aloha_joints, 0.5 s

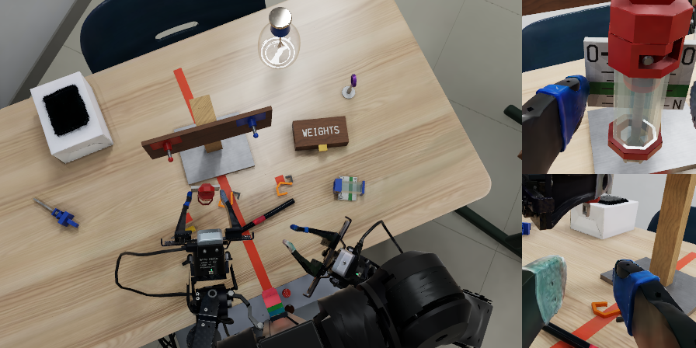R joints -21 28 -38 62 8 -3 74, 160 -77 138, 77 61 20, 61 -79 8, 22. L joints 15 -12 30 82 -2 14 -31, 286 40 171, 95 -31 6, -31 -94 -12, 52. Camera 76 21 1105, 21 -9 -97, -39 -92 0
[0.260, -0.206, 0.520, 1.434, -0.032, 0.252, -0.548, 0.56, -0.371, 0.493, -0.661, 1.075, 0.146, -0.060, 1.295, 0.24]

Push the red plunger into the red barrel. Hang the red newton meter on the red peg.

[0.275, -0.206, 0.502, 1.480, -0.048, 0.268, -0.491, 0.40, -0.371, 0.493, -0.661, 1.075, 0.146, -0.060, 1.295, 0.24]
